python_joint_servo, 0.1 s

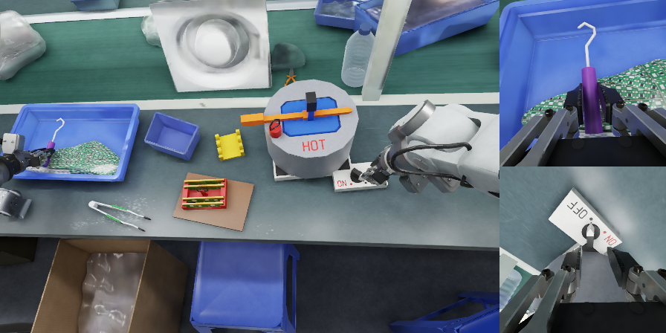R joints -99 -71 52 107 -59 28 8, 504 -118 100, 28 21 -94, -79 61 -9, 34. L joints 132 24 -47 -42 -111 9 36, 576 759 43, 68 4 -73, 1 -100 -5, 18. Camera 141 34 850, 44 15 -89, 8 -99 -12
right.servo_j([-1.737, -1.237, 0.901, 1.859, -1.028, 0.481, 0.141])
right.gripper.move(0.034)
left.servo_j([2.301, 0.422, -0.825, -0.726, -1.933, 0.148, 0.636])
left.gripper.move(0.018)

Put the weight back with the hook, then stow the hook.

left.servo_j([2.365, 0.434, -0.844, -0.703, -1.958, 0.129, 0.638])
left.gripper.move(0.000)
